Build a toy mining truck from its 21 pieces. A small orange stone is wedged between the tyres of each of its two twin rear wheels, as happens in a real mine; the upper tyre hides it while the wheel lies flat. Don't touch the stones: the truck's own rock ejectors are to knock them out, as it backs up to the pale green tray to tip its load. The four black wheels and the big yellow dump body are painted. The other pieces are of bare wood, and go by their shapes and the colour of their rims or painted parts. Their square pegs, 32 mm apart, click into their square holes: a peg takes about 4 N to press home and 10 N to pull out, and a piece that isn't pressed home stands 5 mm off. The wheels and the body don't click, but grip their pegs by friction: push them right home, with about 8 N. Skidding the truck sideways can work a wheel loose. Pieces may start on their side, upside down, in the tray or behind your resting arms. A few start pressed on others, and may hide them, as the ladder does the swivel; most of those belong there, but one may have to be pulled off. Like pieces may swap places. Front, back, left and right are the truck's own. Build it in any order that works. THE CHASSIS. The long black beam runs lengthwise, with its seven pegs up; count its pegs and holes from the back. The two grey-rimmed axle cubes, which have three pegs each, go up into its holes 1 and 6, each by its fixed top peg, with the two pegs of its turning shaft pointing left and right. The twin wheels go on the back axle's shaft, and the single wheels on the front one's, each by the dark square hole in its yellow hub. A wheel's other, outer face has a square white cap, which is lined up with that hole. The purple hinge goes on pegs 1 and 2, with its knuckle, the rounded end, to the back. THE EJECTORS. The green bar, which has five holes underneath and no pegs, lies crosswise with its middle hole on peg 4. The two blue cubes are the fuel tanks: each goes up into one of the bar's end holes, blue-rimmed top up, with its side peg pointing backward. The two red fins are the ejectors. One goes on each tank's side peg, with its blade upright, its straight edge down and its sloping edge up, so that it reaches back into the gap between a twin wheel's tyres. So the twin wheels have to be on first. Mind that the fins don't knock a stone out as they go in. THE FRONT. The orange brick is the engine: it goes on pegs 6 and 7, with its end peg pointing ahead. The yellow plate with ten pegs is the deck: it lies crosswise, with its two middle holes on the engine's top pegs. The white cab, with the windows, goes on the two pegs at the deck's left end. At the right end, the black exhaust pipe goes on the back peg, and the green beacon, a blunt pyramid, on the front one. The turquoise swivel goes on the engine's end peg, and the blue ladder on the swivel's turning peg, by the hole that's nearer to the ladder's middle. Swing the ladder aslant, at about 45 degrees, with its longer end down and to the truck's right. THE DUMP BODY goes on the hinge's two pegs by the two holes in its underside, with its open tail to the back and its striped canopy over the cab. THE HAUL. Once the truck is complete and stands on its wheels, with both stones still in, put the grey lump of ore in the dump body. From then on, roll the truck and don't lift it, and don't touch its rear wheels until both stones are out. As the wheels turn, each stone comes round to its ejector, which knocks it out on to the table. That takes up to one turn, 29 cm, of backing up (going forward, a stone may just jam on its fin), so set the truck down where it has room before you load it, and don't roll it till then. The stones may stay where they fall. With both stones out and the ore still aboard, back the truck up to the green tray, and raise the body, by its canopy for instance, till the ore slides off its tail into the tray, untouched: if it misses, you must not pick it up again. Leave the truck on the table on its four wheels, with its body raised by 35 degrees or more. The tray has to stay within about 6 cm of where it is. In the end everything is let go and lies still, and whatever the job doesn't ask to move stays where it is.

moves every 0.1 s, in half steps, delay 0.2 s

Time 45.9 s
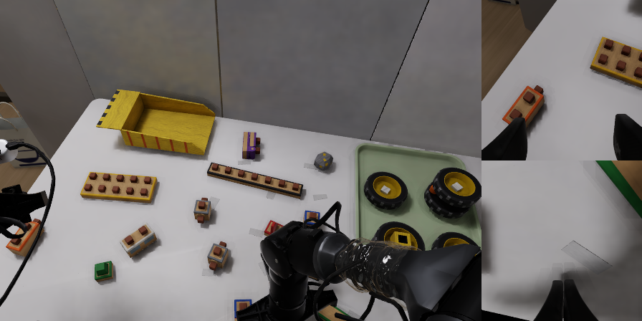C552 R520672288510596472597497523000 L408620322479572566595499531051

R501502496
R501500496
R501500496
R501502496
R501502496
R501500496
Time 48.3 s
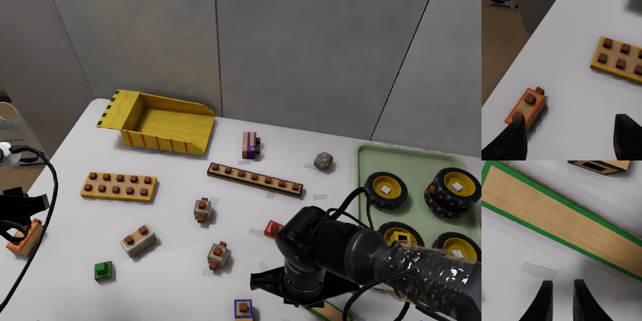C552 R528660300514599495598485490021 L409620322479571567596502528051

R519482541525520503512
R518482537523518503500
R515482534521516504500
R512482530517514505500
R512488530517512505500
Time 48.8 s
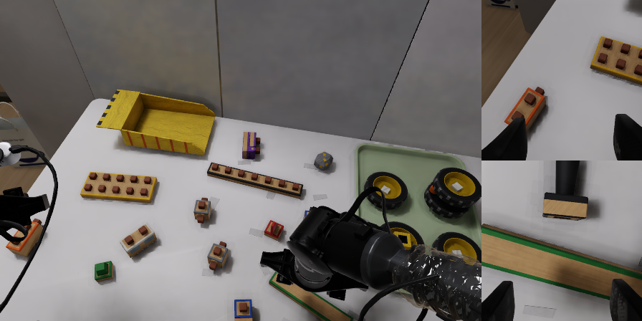C552 R532657307515598509595488472056 L409620322479571567596502528051

R512492530515510503500
R512494528515510503500
R509498525513508503500
R509502523511506502500
R508504521509504502500
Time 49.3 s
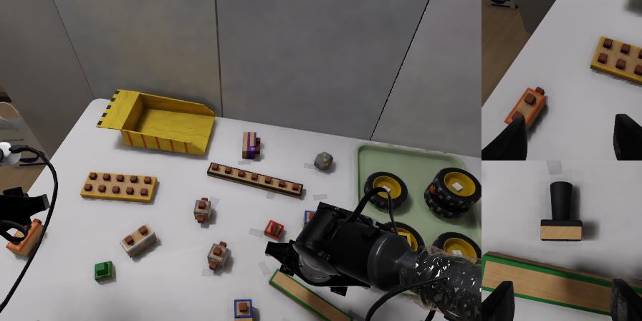C552 R533657310514598516593492464056 L409620322479571567596502528051

R508502517506502501500
R507502513
R506500511
R506500511
R506500511
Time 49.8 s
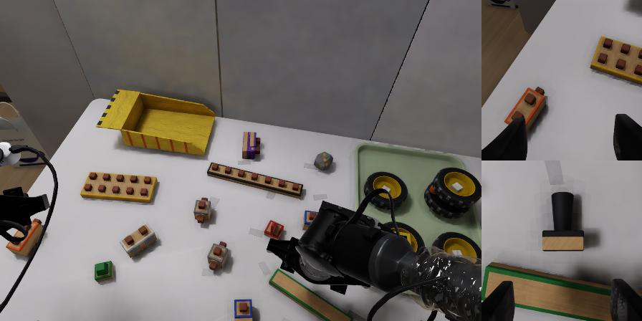C552 R534658312513597518592494462056 L409620322479571567596502528051

R506500511
R506500511
R506500509
R503500505
hold
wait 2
